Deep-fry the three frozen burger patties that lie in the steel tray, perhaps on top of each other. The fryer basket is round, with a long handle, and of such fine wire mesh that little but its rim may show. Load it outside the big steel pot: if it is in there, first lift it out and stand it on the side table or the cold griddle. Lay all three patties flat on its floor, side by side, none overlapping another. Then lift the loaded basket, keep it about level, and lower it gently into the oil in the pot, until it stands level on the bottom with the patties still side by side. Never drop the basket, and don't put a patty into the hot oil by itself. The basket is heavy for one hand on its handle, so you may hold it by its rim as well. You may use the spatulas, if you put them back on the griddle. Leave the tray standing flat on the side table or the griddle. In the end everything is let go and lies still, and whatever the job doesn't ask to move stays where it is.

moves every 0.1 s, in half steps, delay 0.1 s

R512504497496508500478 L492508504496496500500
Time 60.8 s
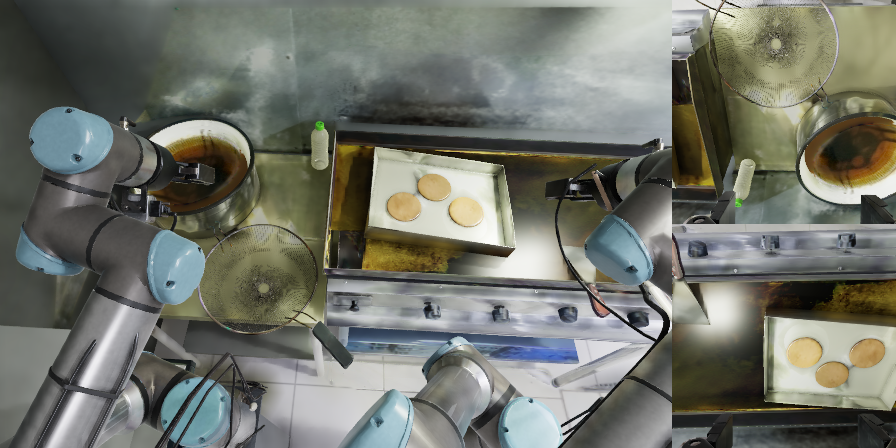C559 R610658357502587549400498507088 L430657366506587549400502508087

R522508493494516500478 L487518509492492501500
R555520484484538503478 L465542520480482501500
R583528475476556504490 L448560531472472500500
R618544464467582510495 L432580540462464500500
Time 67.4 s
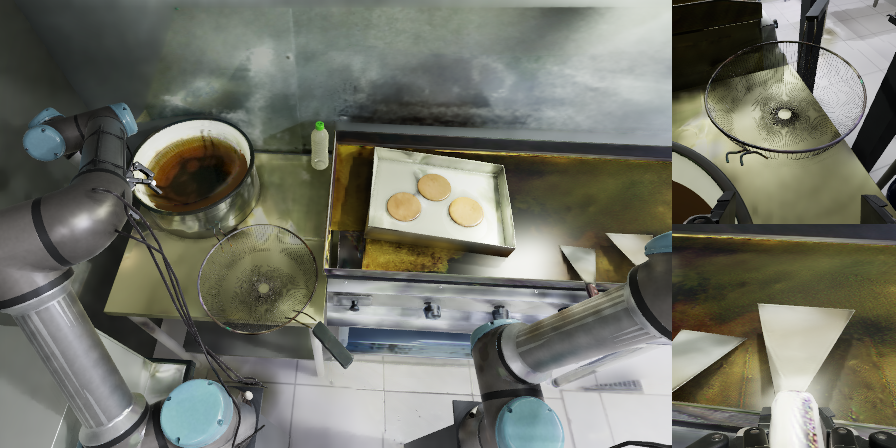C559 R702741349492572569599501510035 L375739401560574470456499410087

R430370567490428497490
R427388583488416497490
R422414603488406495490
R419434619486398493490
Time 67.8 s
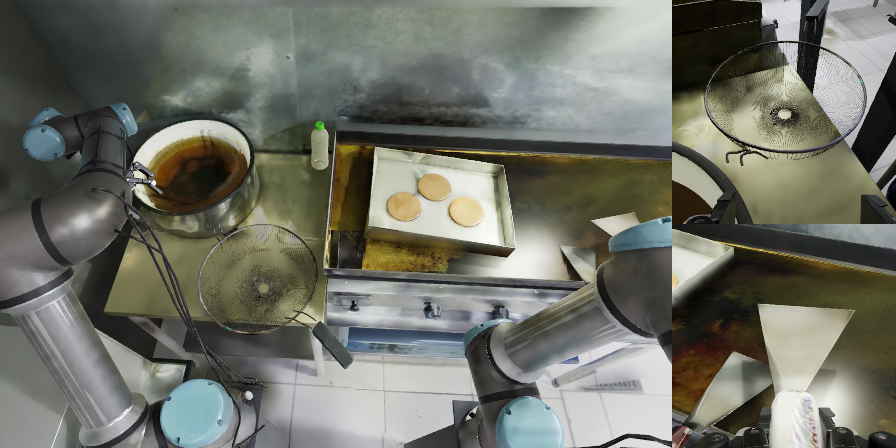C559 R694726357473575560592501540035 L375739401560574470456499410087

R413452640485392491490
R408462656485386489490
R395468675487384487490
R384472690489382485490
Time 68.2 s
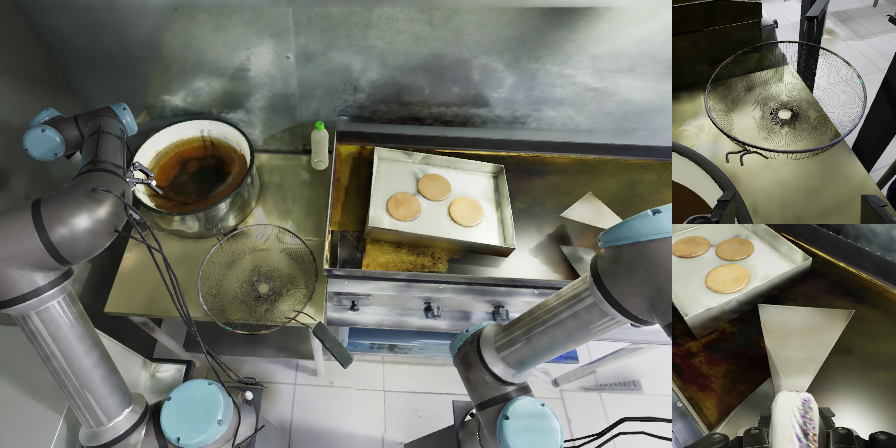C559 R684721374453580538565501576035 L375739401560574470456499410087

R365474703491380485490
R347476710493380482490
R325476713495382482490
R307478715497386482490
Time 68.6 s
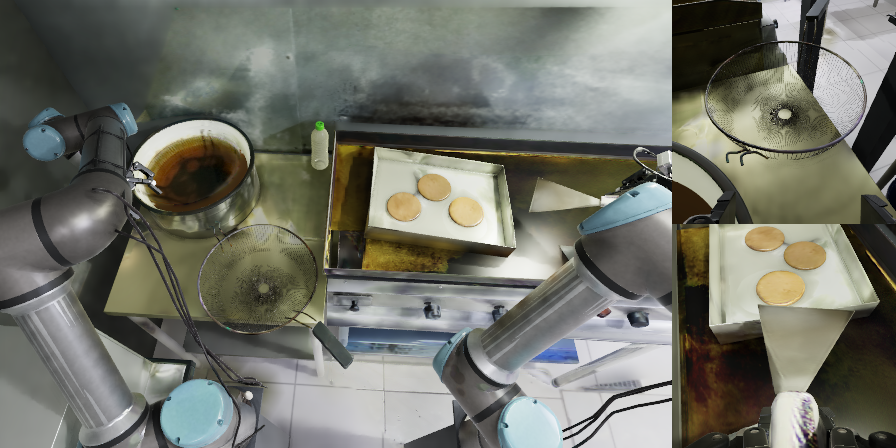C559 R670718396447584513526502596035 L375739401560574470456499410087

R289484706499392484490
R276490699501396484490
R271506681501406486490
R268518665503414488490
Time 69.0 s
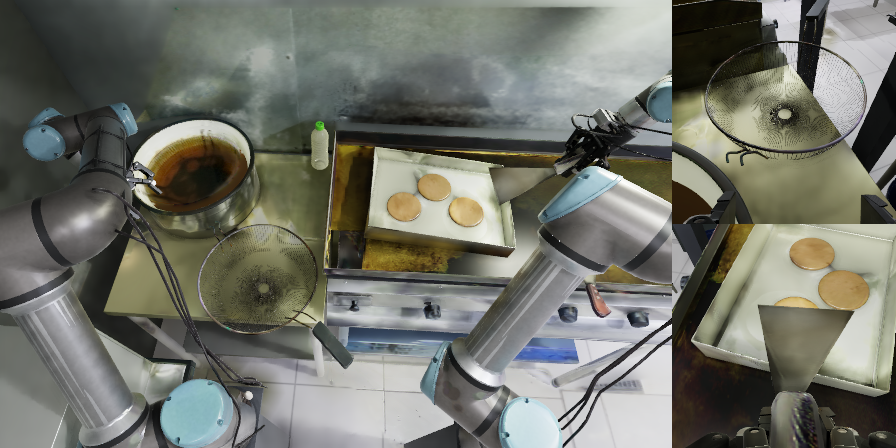C559 R643716424454588486476503597035 L375739401560574470456499410087

R290532638503430490490
R315542614503442492490
R359540581504458494490
R395536557502470496490
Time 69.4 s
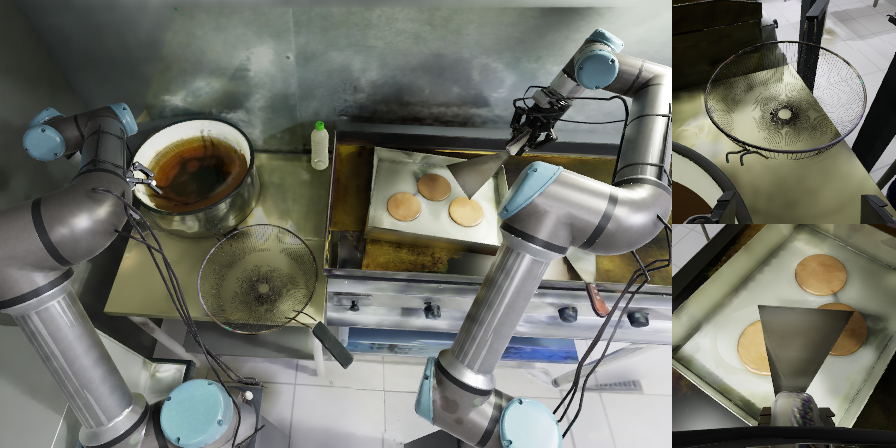C559 R621719439462589476451503587035 L375739401560574470456499410087

R434526534502482498490
R461516520500490498490
R479508511
R490502507
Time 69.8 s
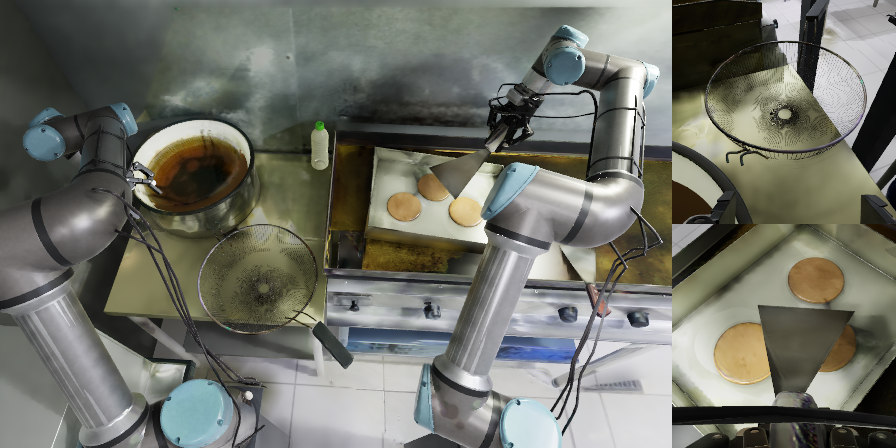C559 R611723444466590473443503582035 L375739401560574470456499410087

R496500502
hold
hold
hold
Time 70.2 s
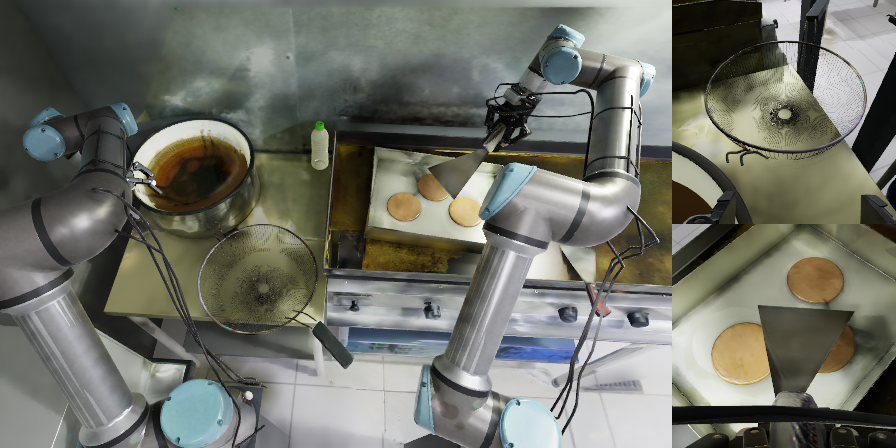C559 R611723444466590473443504582035 L375739401560574470456499410087

hold
R494500496502500498490
R487502491504500494490
R467506478509502483490
R450508465514504475490
R427516451520506465490
R410520438523508458490
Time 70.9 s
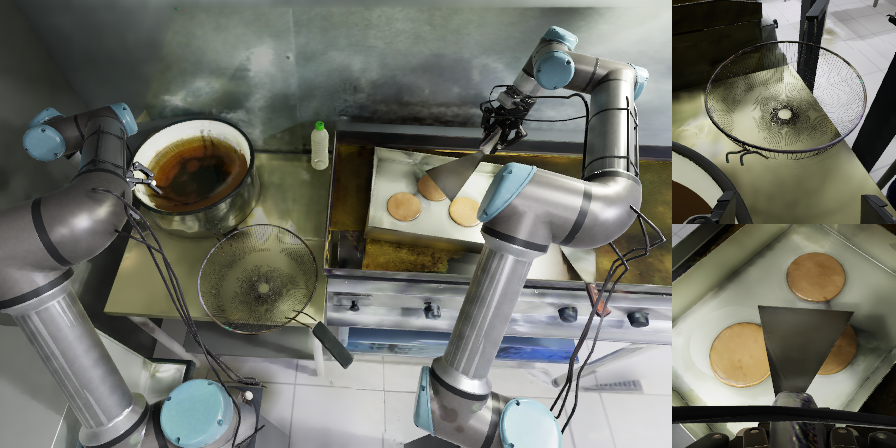C559 R606724442473593476444505583035 L375739401560574470456499410087

R414528441522508461490
R424532447520508467490
R447532461513506477490
R466532474509504485490
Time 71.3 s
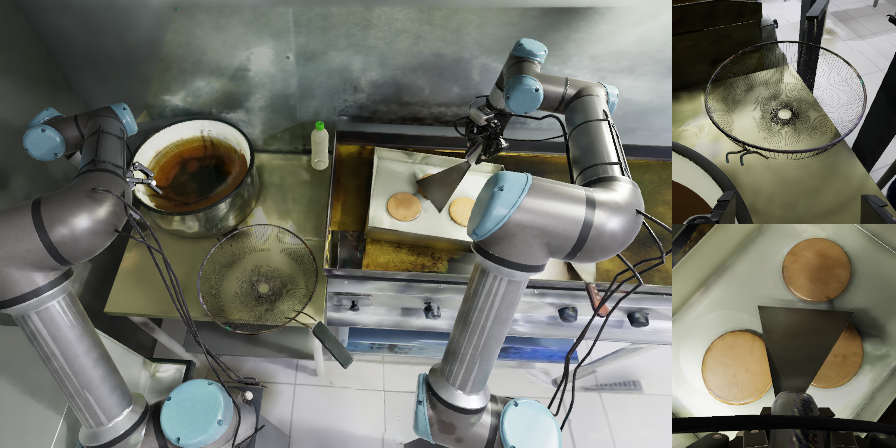C559 R597727436486598484447506585035 L375739401560574470456499410087

R478528475504508496490
R484524473498512504490
R493530458493530518490
R500538444490546531490
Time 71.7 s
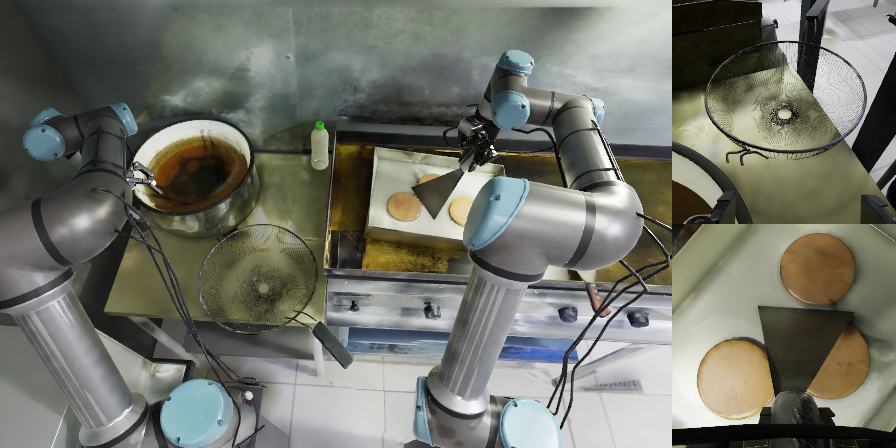C559 R594732432488598486451506587035 L375739401560574470456499410087

R508548429489560541490
R509556417489568547490
R504560410491572551490
R500564406493574553490
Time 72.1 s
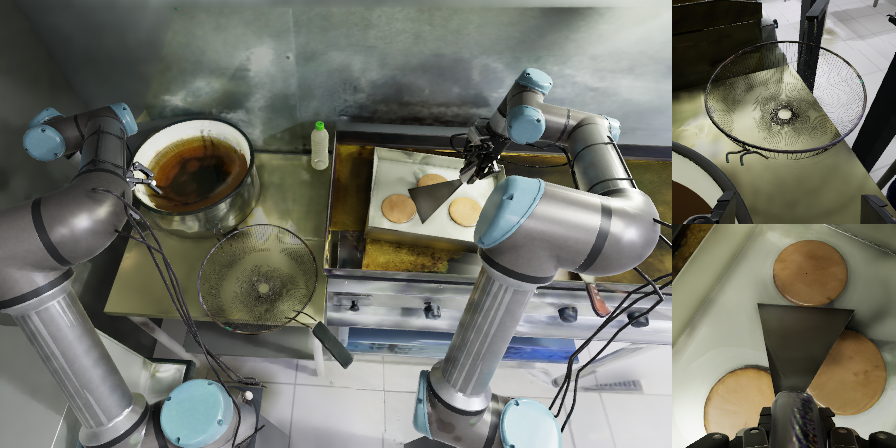C559 R594737425471595487469504595035 L375739401560574470456499410087

R490566412497568552490
R483570419501562552490
R471552446501544540490
R458536469498528528490
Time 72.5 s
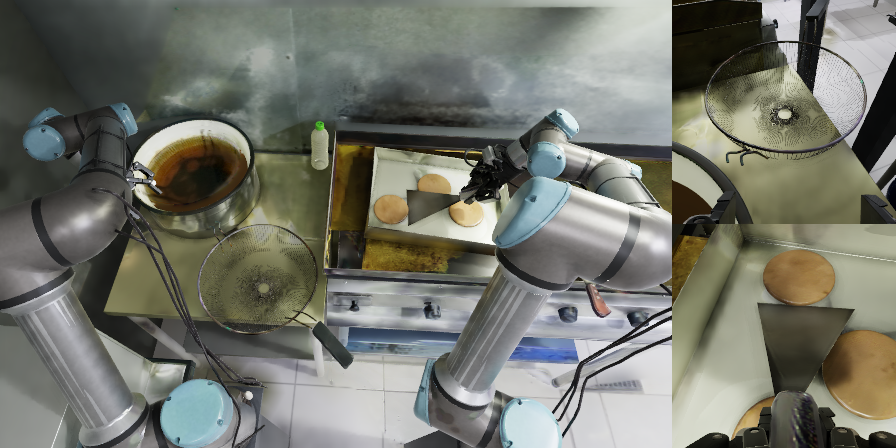C559 R593746413447585498500502600035 L375739401560574470456499410087

R449520485503516516490
R442510496506508508490
R430506502504504504490
R420504509
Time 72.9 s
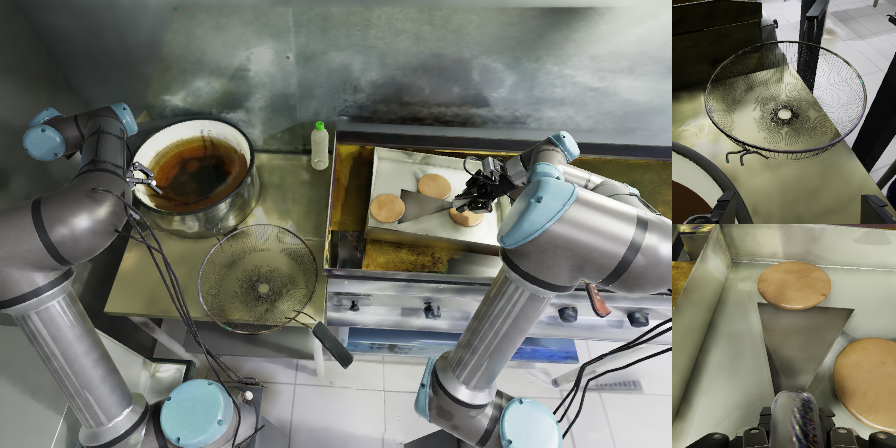C559 R588749412441581502506502600035 L375739401560574470456499410087

R413504512500500504490
R407504514
R417502513
R429504511
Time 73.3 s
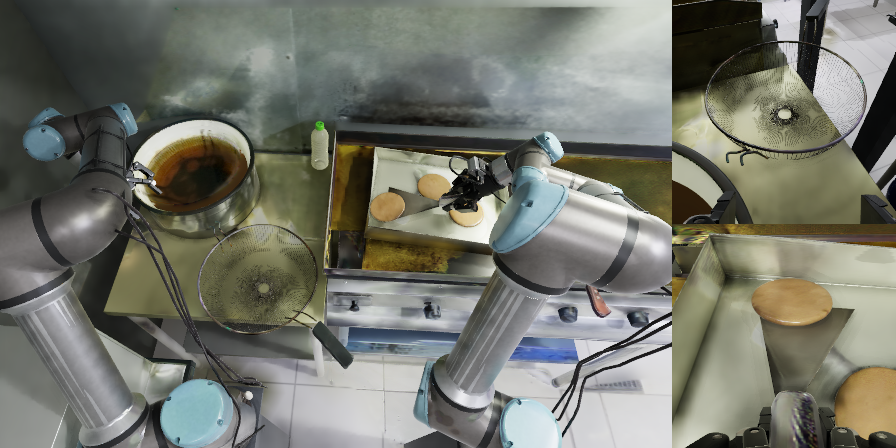C559 R578749413441580503506501600035 L375739401560574470456499410087

R452502507500500506490
R472498502501500510490
R488494499503500522490
R500488496506500532490
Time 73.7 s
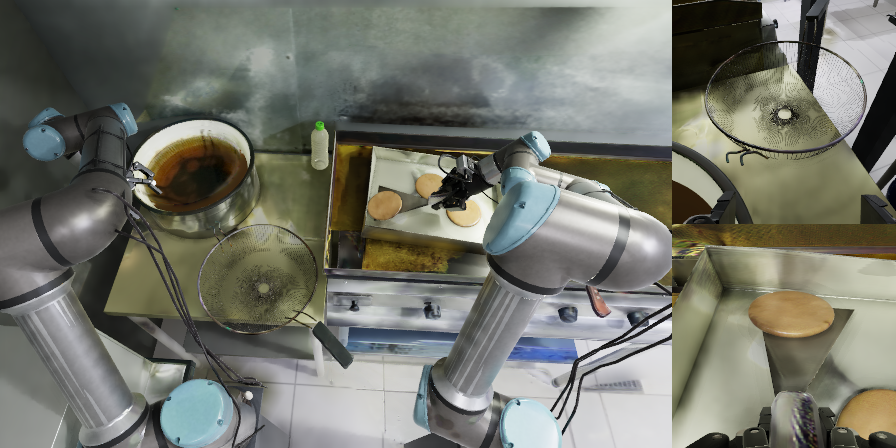C559 R572749414438579503506501600035 L375739401560574470456499410087

R508478496507500540490
R510470497507500544490
R508444497507502540490
R506420502506502534490
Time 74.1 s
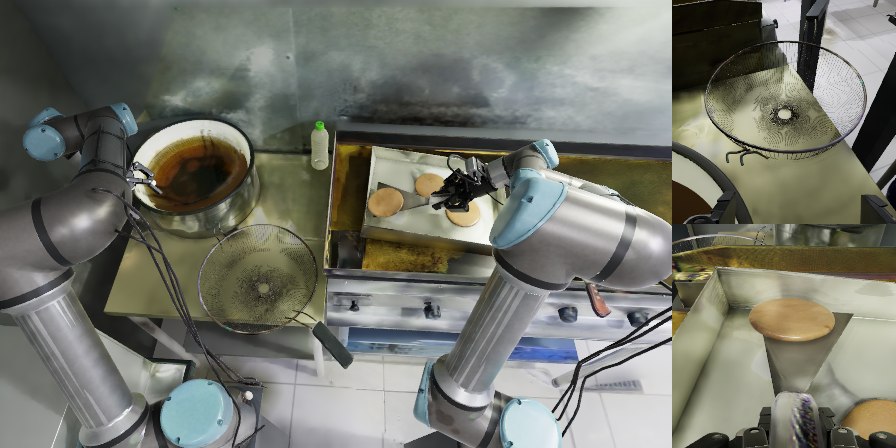C559 R572747414426567504506500600035 L375739401560574470456499410087

R504410502506502526490
R504404502505502520490
R502418500503500514490
R502436500503500510490
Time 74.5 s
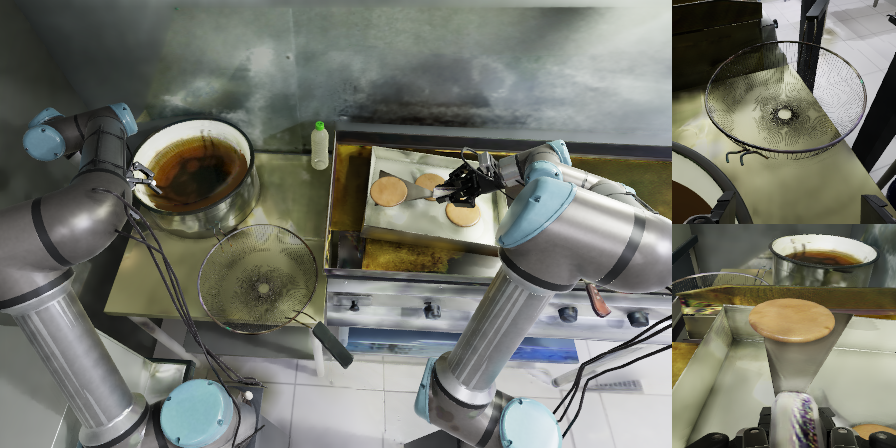C559 R572738414420560506506499600035 L375739401560574470456499410087

R502456500
R502472500
R502484500
R500490500
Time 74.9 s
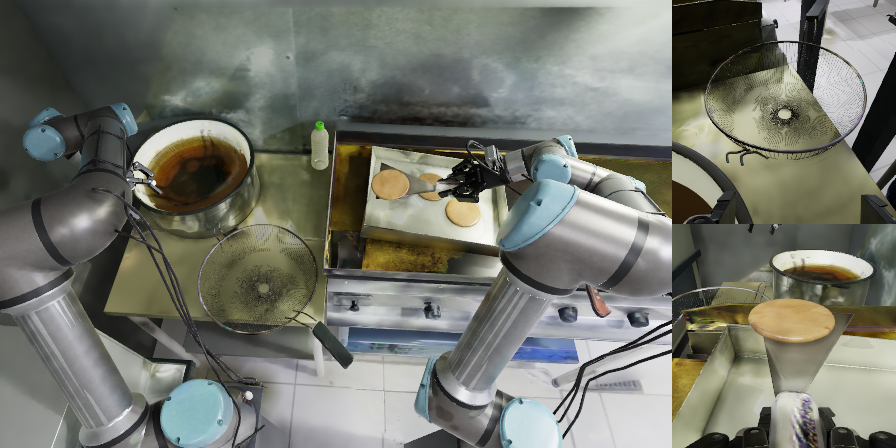C559 R573732414418557506506499600035 L375739401560574470456499410087

R500494502
R500496502
hold
hold
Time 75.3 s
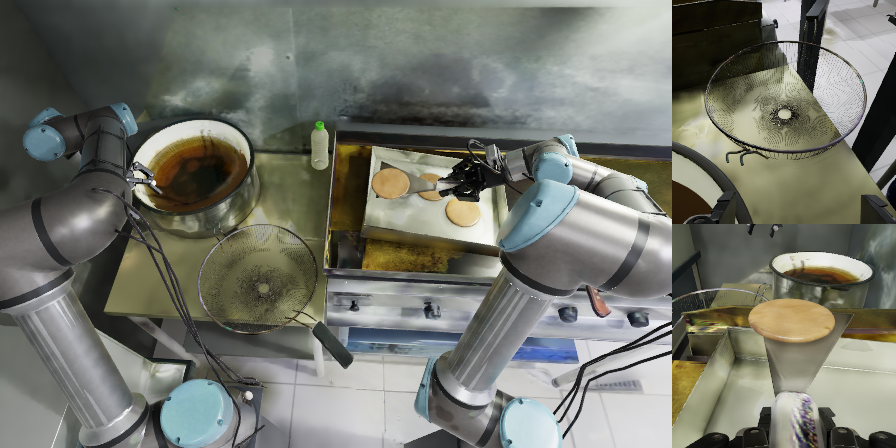C559 R573731414418557506506498600035 L375739401560574470456499410087

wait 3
R496502496
R490500495500496498490
R473500488500490498490
R457500483500484498490
R433498480500472498490
R413496481500462496490
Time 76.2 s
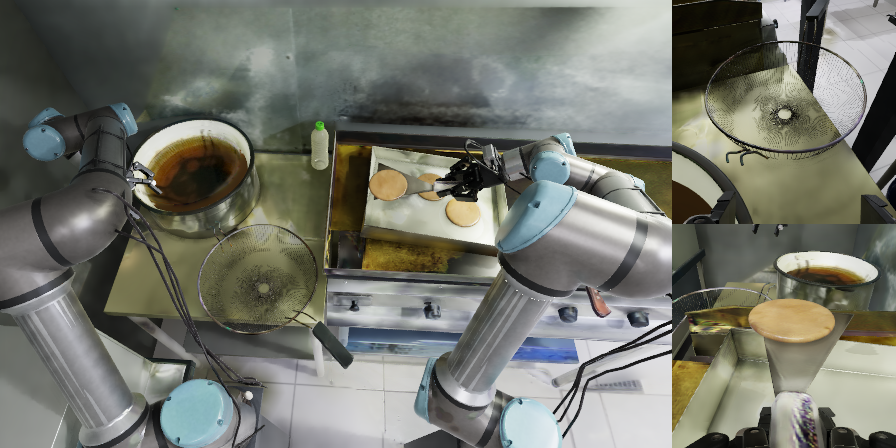C559 R569731413418558503502498600035 L375739401560574470456499410087

R387496487500446496490
R369496492500434494490
R354494499500424494490
R344494504500418494490
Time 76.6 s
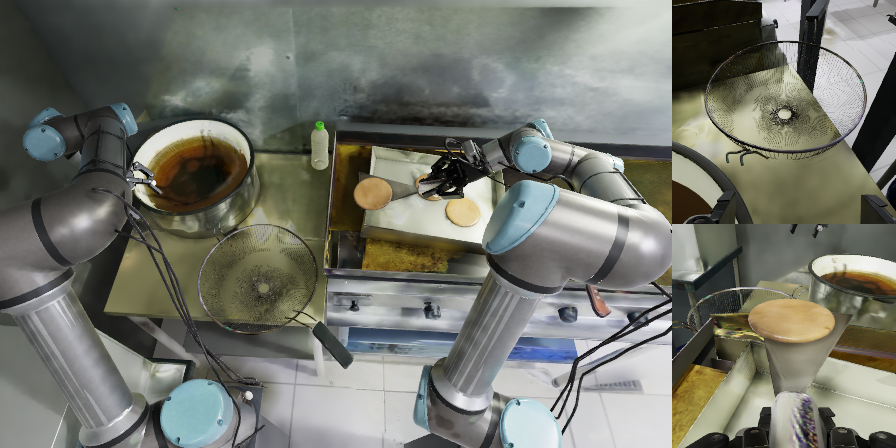C559 R558730412420559488483498599035 L375739401560574470456499410087

R332492505500414494490
R326494507502414494490
R316494504502412494490
R308494500502412494490
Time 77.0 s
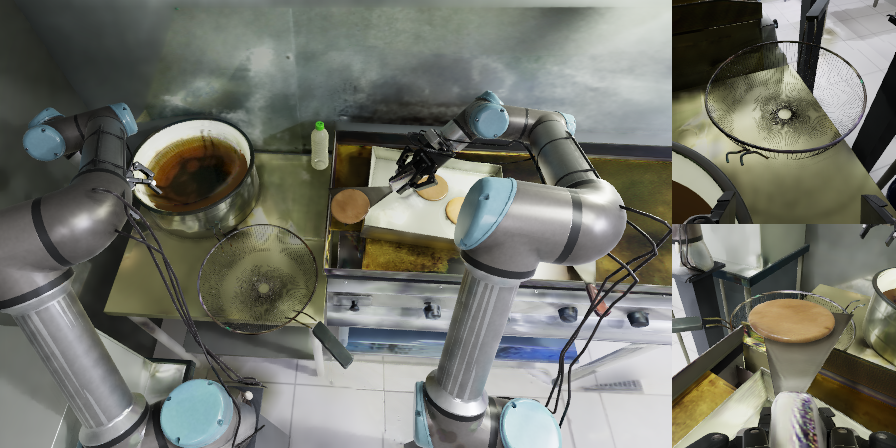C559 R538729413431561462450498587035 L375739401560574470456499410087

R295498491502412494490
R287502483504412496490
R276520472504414496490
R271534462504416496490
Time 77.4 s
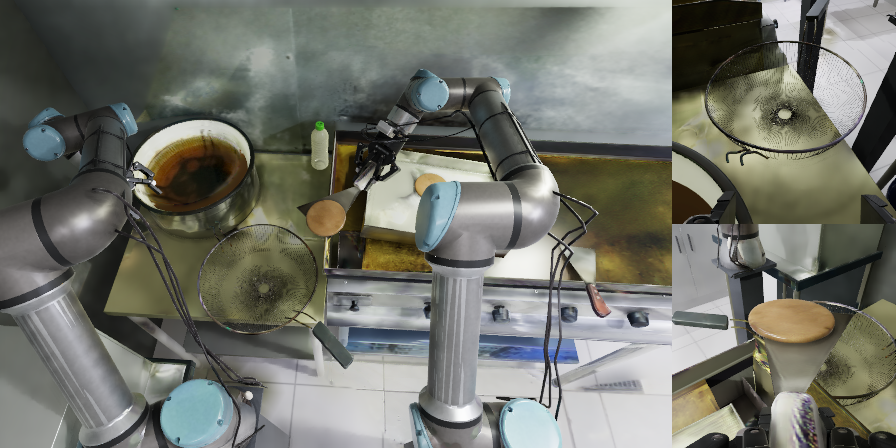C559 R514728413451563441422499563035 L375739401560574470456499410087

R279562454504422496490
R288582447504428498490
R322610443502444498490
R354628441502458498490
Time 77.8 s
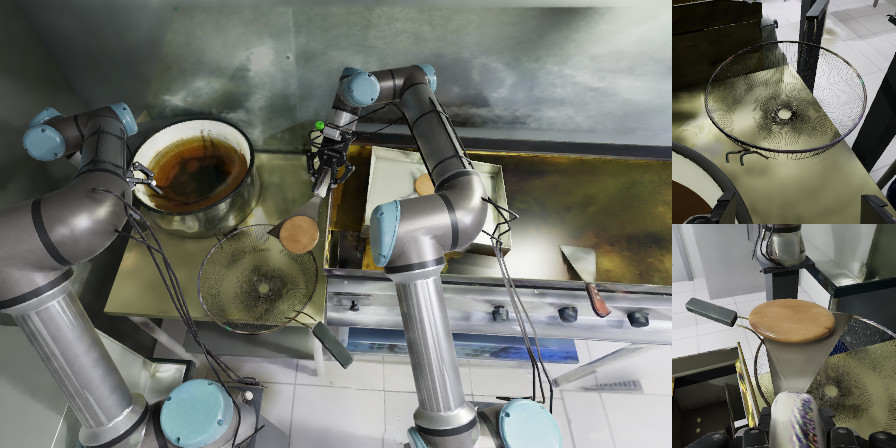C559 R488734409473565429406499534035 L375739401560574470456499410087

R392642445500474498490
R421648451500484500490
R446638463500492500490
R462628468
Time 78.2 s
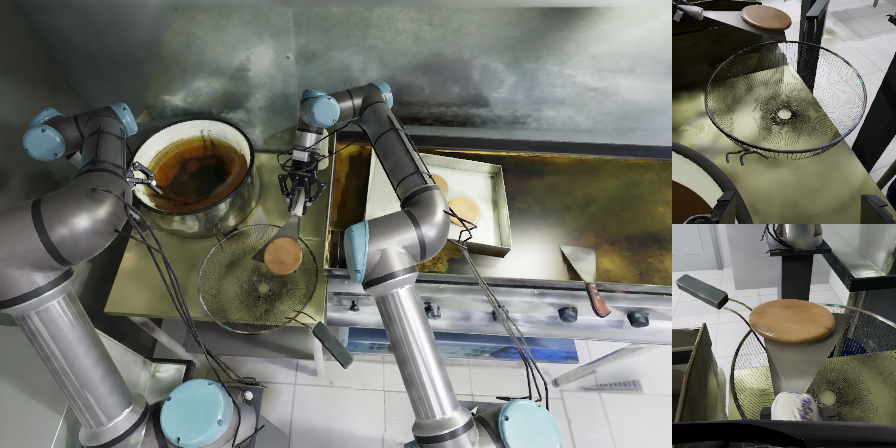C559 R473749403483566427402499521035 L375739401560574470456499410087

R474600476
R483578481
R489552487
R493532490
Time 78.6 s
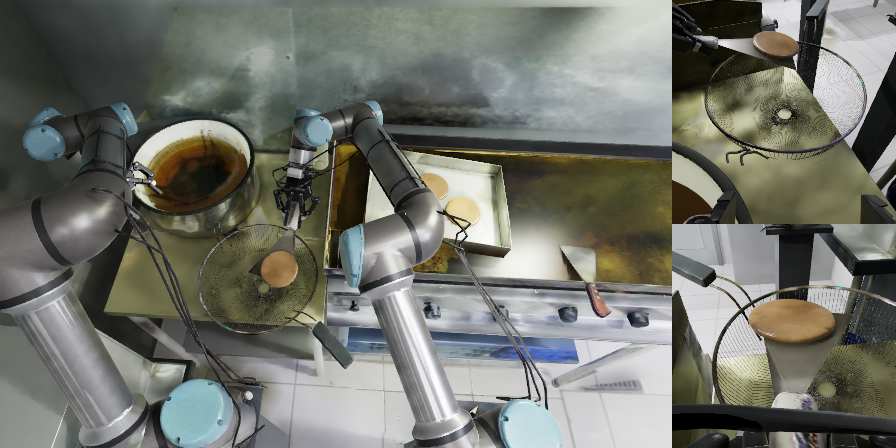C559 R469762400484566427402499520035 L375739401560574470456499410087

R498520494
R500512496
R500508496
R500506496
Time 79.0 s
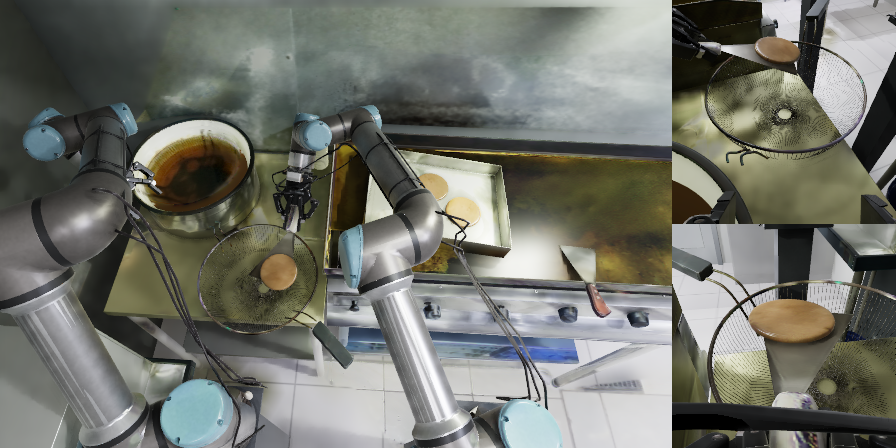C559 R469764400484566427402499520035 L375739401560574470456499410087

R500504498
hold
hold
hold
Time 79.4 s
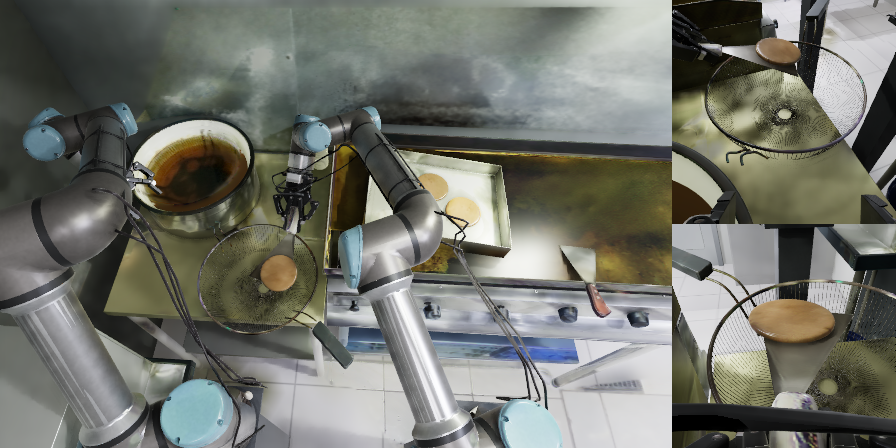C559 R469765399484566426402499520035 L375739401560574470456499410087

hold
R500496502
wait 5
R500510498
R500518498
R498546498502500500490
R496570496
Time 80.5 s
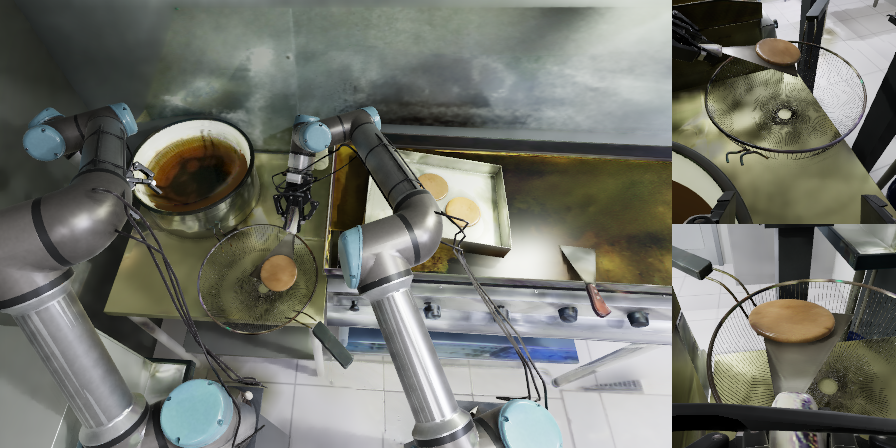C559 R469766400484566427402499520035 L375739401560574470456499410087

R494570492518500495490
R493564486533500490490
R491550479547500485490
R490534475559500482490
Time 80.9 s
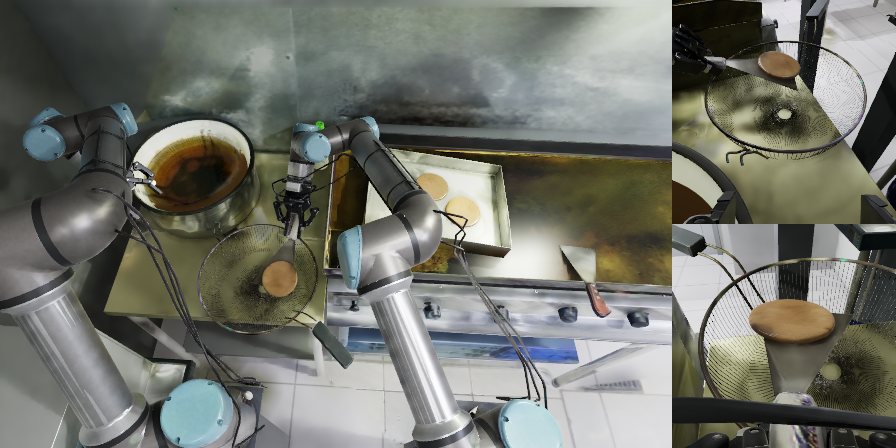C559 R468774399486571431402500520035 L375739401560574470456499410087

R490534471555500482490
R492536470549500485490
R495528478543500487490
R497520486537500490490
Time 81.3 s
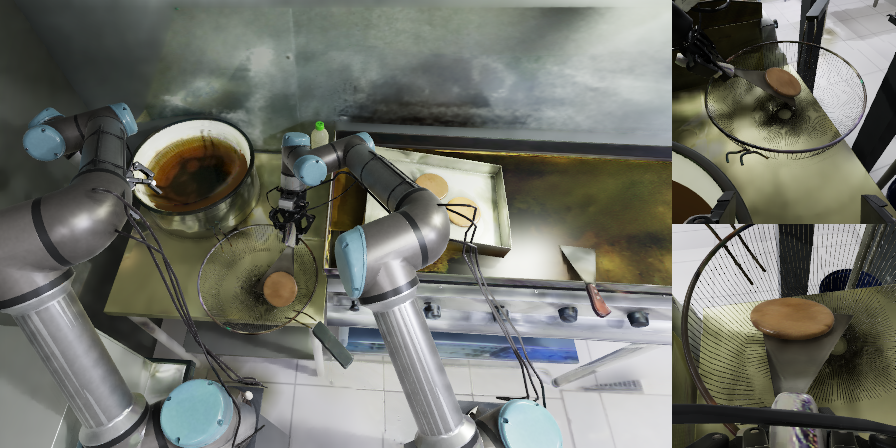C559 R467779396492586450402502520035 L375739401560574470456499410087

R502498504535500490490
R505482520535500490490
R510472537533500490490
R515466553531500490490
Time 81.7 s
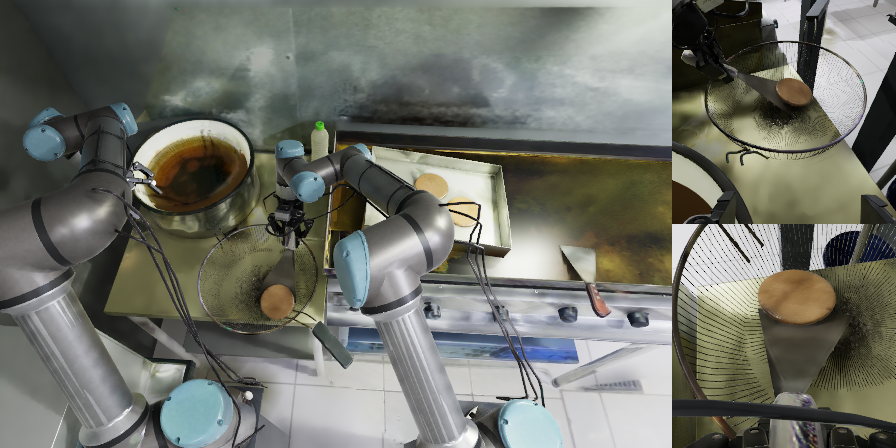C559 R467779396495592462402504520035 L375739401560574470456499410087

R518454563528500492490
R520442567528500492490
R520422565526500492490
R518406563528500492490
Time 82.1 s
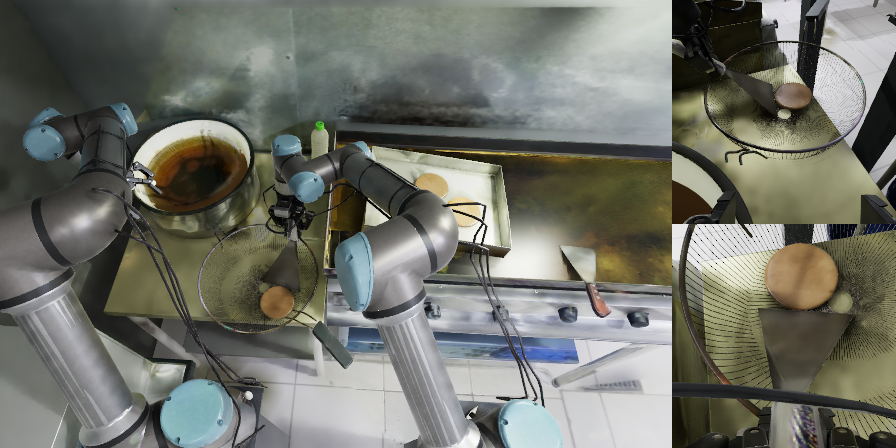C559 R469774404500597475402505521035 L375739401560574470456499410087

R518382557522500495490
R515362551516500495490
R510326535510500497490
R510298523
